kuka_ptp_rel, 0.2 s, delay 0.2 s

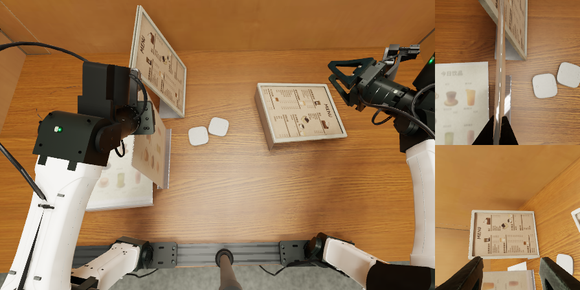R joints -17 80 75 -27 -51 45, 395 -237 345, 74 59 -33, -4 -44 -90, 44. L joints -12 78 88 -66 -7 -10, 326 207 293, 57 1 -82, 1 -100 0, 3. Camera 67 29 793, 34 0 -94, -1 -100 0

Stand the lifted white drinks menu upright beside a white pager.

R: GRIP(44.9)
L: PTP_REL {A1 -0.08, A2 -0.57, A3 -2.00, A4 1.37, A5 0.10, A6 -0.33}
L: GRIP(0.0)
